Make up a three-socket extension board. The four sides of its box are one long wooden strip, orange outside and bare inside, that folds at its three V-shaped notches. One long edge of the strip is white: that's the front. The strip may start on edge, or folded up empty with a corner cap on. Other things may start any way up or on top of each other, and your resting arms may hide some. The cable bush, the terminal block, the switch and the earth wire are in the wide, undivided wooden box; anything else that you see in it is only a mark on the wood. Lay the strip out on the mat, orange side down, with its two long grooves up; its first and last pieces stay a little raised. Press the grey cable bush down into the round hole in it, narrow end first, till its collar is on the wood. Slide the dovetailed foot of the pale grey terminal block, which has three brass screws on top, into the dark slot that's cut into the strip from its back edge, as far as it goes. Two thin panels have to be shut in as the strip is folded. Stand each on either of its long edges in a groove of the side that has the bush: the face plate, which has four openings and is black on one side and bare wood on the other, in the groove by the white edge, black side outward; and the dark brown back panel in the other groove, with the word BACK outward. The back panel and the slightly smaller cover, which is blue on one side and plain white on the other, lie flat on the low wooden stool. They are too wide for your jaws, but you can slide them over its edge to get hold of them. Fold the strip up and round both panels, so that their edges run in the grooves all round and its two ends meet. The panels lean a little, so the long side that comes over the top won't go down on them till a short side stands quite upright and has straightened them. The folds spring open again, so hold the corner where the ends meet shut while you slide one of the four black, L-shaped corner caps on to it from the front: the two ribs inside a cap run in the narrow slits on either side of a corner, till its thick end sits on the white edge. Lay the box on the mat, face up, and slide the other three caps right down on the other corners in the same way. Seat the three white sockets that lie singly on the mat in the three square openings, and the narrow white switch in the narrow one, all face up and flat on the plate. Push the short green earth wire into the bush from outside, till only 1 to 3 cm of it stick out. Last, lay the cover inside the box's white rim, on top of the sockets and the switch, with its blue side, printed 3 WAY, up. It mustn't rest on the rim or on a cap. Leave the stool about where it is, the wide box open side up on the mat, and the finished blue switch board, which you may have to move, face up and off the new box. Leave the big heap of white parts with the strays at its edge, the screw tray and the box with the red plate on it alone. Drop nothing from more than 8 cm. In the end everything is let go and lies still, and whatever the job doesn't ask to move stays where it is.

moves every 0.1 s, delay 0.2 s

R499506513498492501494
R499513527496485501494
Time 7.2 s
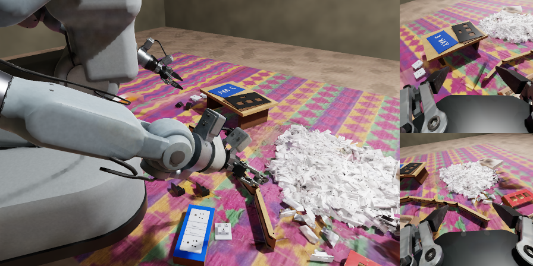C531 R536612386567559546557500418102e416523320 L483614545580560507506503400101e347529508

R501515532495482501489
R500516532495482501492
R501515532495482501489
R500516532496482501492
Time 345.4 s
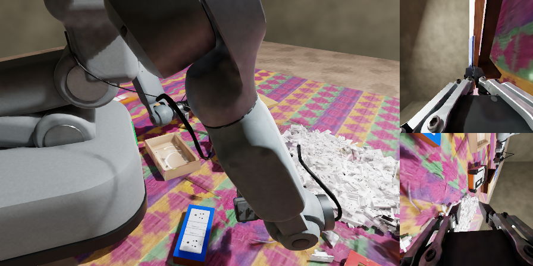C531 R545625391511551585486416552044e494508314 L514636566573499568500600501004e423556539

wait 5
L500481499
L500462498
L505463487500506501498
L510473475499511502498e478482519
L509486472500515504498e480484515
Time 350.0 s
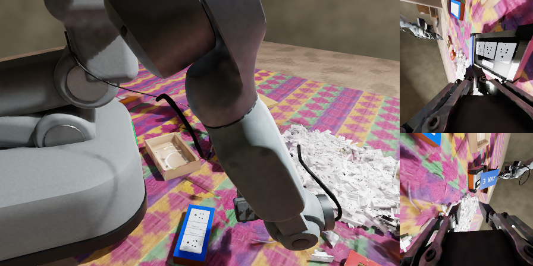C531 R545625391511551585486416552044e494508314 L534627494523550417488586549004e459518558

L498503499e508497497
Le508497497
hold
hold
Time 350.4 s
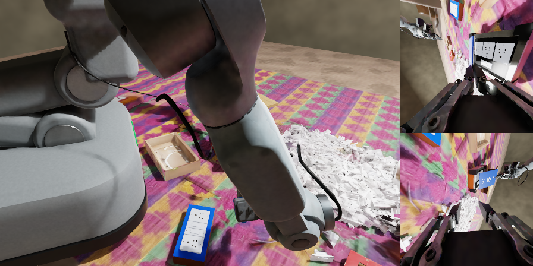C531 R545625391511551585486416552044e494508314 L534628494522551417488586549004e461519557

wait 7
L500505500500501500498
L501509500
L500513501
L500513503
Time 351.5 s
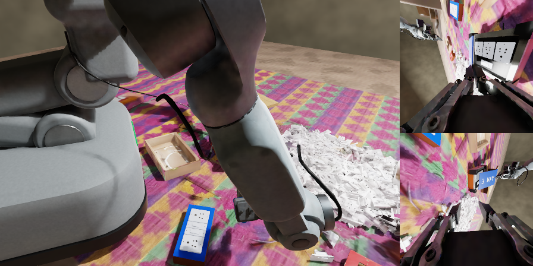C531 R545625391511551585486416552044e494508314 L534630494522550416489587549004e463519556

L500509502e510503492
L500507502500501501498e511502491
L499508503
L501509503
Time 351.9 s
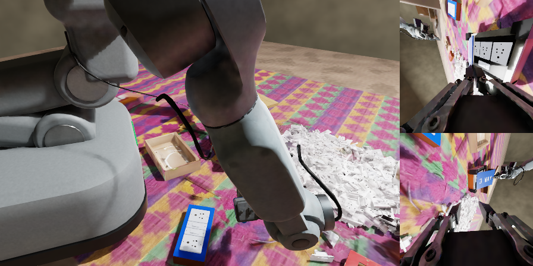C531 R545625391511551585486416552044e494508314 L534633494521550416489587548004e465522553

L498507502
L498504499
L498503498
L499503496e508496496
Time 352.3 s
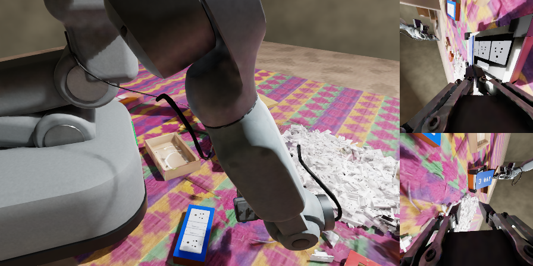C531 R545625391511551585486416552044e494508314 L535634494521549416489587548004e468523551

L499503495e509496496
L497503498
L497503500
L497503499
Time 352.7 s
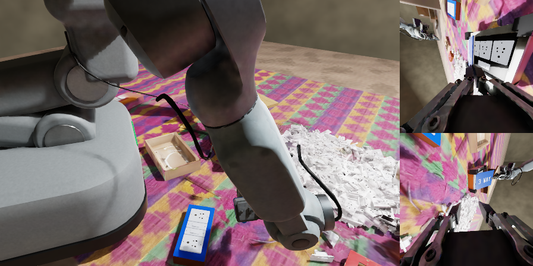C531 R545625391511551585486416552044e494508314 L536635493521549416489587548004e469522550

L497503500
L497503500
L497503500
L497503500
L498502499
L498502499
L498502499
L498501499
L498501499
L498501499
L498502499
L498501499
L498501499
L498501499
L497501499
L496500500
L496499500
L496499500
